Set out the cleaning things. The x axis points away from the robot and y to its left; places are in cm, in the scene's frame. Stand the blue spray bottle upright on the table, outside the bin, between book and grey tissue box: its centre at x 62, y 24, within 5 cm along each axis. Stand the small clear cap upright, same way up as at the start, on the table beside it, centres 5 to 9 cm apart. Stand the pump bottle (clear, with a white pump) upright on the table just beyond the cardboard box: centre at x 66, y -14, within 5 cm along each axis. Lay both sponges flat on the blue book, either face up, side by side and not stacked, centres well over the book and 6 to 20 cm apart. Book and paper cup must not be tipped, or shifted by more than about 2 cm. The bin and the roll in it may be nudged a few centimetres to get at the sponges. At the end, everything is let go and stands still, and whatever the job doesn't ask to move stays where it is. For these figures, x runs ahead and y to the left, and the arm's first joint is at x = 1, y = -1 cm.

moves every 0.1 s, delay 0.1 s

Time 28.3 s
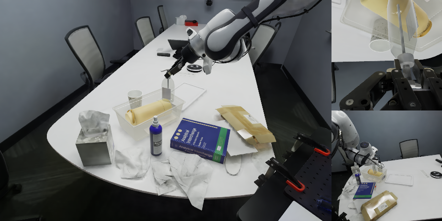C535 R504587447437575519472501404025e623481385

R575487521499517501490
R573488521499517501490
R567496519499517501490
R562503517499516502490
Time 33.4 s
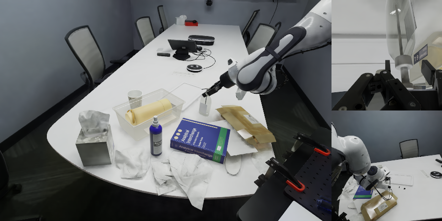C535 R552620462444575536445499416052e642497392

R501498501
R509486496
R516475491
R517460480499501497500
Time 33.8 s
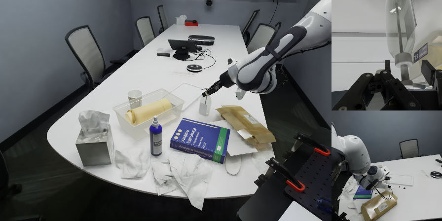C535 R552618463444574536446500416052e642496391

R515451469496503495500
R485461464492505490509
R457475462488508484509
R437487465487509481512
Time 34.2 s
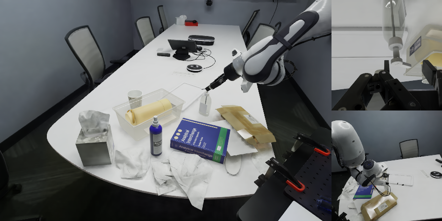C535 R553608457447578534444499417058e639484386

R444489476492508485505e401461461
R443489483493509486500
R464492494495508490500
R461498496494509488506
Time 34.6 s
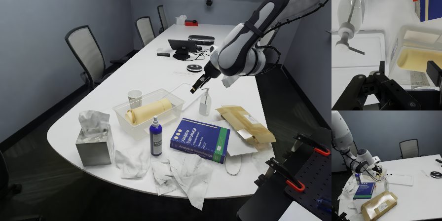C535 R534606447462588528440499420067e611472375

R472500500495507491506
R455502495493508489505
R439502489491509487506
R424502485490511484506
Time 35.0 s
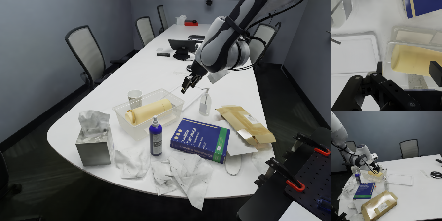C535 R524606443474594523435501424074e595471366

R414508483489511483511
R411517484489511482507
R423532490492509484508
R435544496495507487500
